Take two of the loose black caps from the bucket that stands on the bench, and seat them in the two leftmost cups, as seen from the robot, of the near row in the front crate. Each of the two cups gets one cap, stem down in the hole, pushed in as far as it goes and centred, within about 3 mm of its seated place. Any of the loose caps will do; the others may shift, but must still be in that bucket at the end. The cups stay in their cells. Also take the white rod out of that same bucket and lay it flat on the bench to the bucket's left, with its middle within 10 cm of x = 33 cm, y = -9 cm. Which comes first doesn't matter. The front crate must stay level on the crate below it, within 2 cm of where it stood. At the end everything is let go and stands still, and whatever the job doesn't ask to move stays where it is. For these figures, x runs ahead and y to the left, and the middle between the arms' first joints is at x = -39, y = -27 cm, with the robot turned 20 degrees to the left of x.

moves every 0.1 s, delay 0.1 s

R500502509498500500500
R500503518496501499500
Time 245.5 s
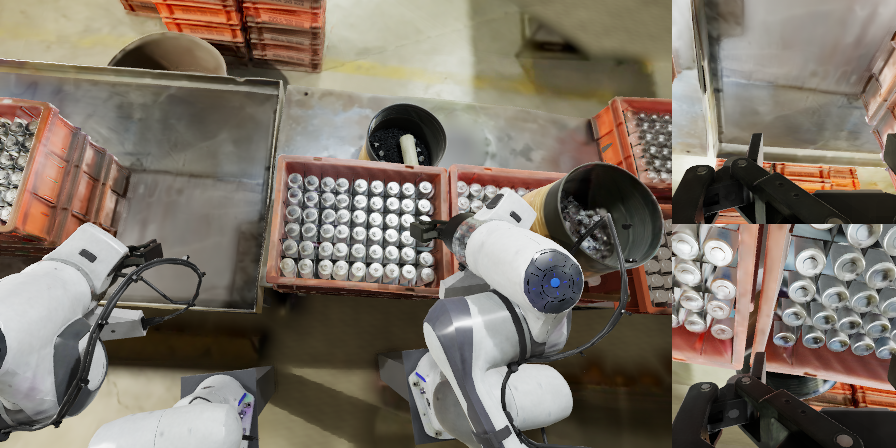C574 R560675306498588547400503491088e587628160 L410672294494588548400498492088e437629145

R499507541490501498500
R499509562486502497500
R499511583481502496500
R498515597478502495500
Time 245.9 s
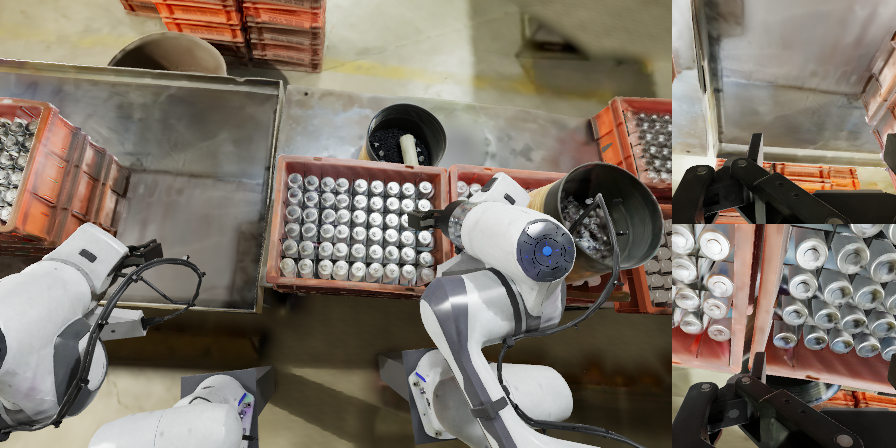C574 R559677313499591541400503492088e584619170 L410672294494588548400498492088e437629145

R498518604476502495500
R497519604475502495500
R497517601475502495500
R497514598476503496500
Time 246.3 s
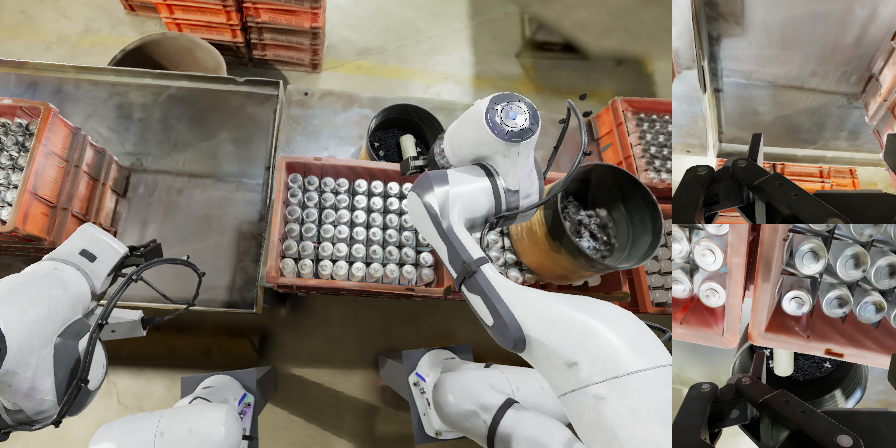C574 R560684343503598517400505492088e580603213 L410672294494588548400498492088e437629145

R497509589479503496500
R497507581481503496500
R498503563486503497500
R498500548490503497500
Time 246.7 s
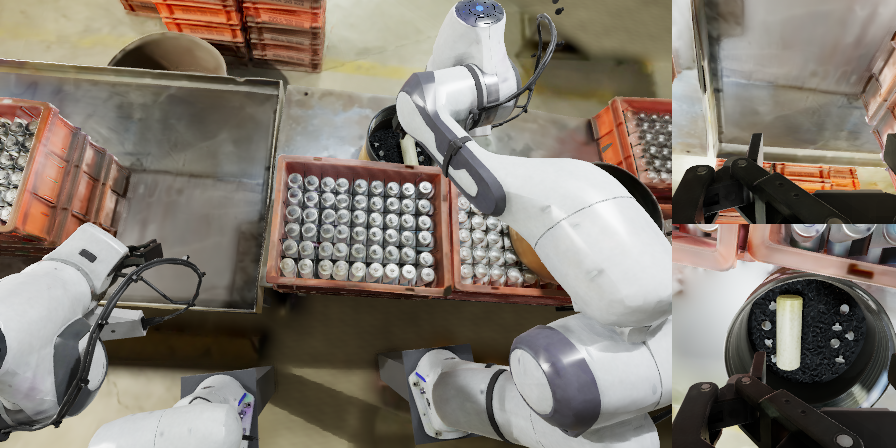C574 R559689366505600496400505492088e580607248 L410672294494588548400498492088e437629145

R499496530494503497500
R500492515497502497500
R500490506499502497500
R500490501500501497500
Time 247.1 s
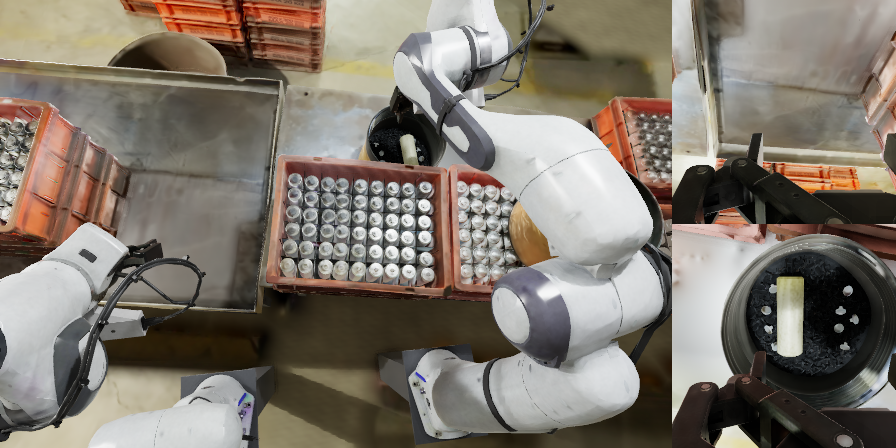C574 R559690373505600491400504493088e581613262 L410672294494588548400498492088e437629145

R501492500500501497500
R501494499500501497500
R501495499
R501497500
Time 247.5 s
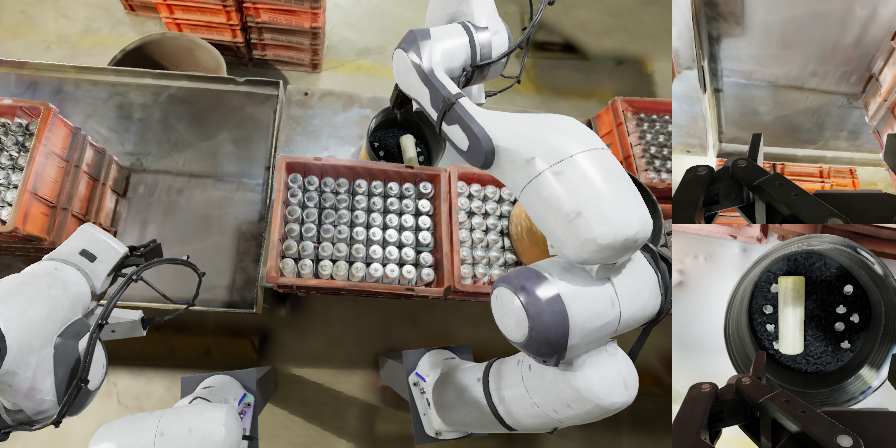C574 R559688373507599491400506493088e580613262 L410672294494588548400498492088e437629145

hold
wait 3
R502511501499500499500
R503520503
R505541505498500498487
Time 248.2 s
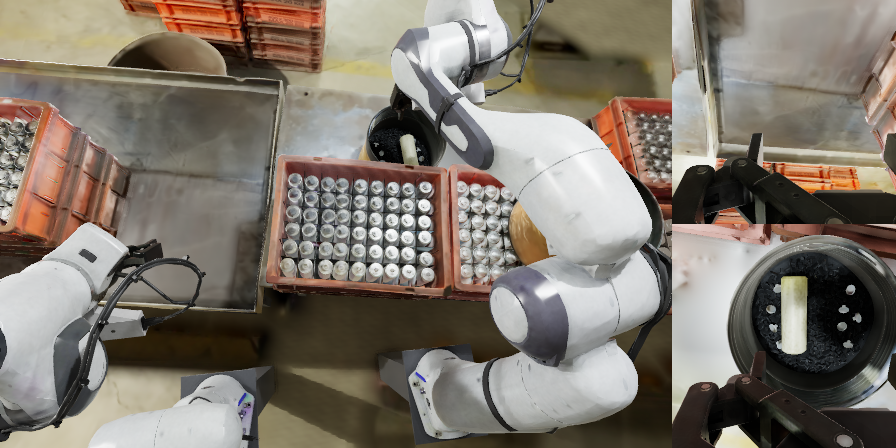C574 R559688373508599491400507494088e580614263 L410672294494588548400498492088e437629145

R507559507497499497487
R509573510497499496479
R510579511496499496491
R509572511497499497485
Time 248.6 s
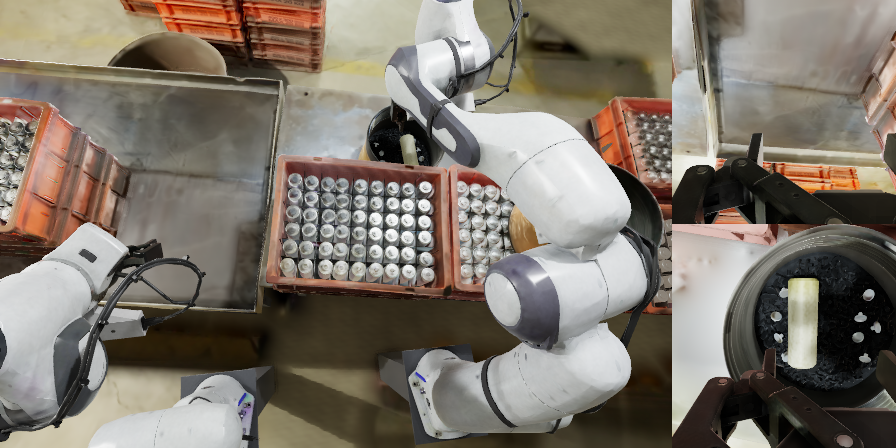C574 R562706374512598486401511492067e580618269 L410672294494588548400498492088e437629145

R508563510498500497493
R506545508499500498492
R505530507
R503514506
